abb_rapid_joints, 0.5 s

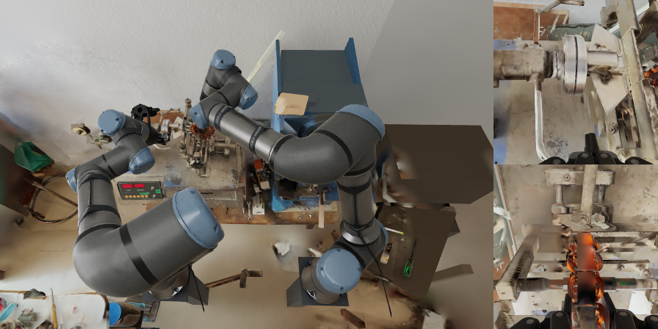R joints -46 -117 -79 -58 106 133, 570 187 412, -1 37 -93, -100 -5 -1, 31. L joints -53 -75 -131 -48 68 33, 467 332 396, 43 -15 -89, -3 -99 16, 0. Camera -149 -29 1244, 52 3 -85, 3 -100 -2
T_ROB_R: MoveAbsJ [-46.1,-117.5,-79.5,-58.0,106.1,133.2], vmax, fine, tool0;
T_ROB_R: g_MoveTo 30.5;
T_ROB_L: MoveAbsJ [-53.4,-75.1,-131.1,-47.8,67.8,32.7], vmax, fine, tool0;
T_ROB_L: g_MoveTo 0.0;

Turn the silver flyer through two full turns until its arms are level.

T_ROB_R: g_MoveTo 0.1;
T_ROB_L: MoveAbsJ [-49.7,-92.2,-148.3,-2.5,59.0,33.4], vmax, fine, tool0;
